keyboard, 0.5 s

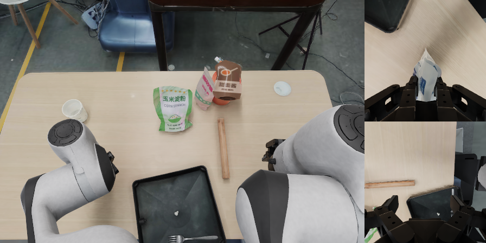R 202 562 91, 1 100 0, -4 0 -100, 85. L -282 763 139, -11 99 -8, -74 -14 -66, 21. Camera 882, -1 92 39, 100 1 0

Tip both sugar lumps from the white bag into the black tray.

L> x1
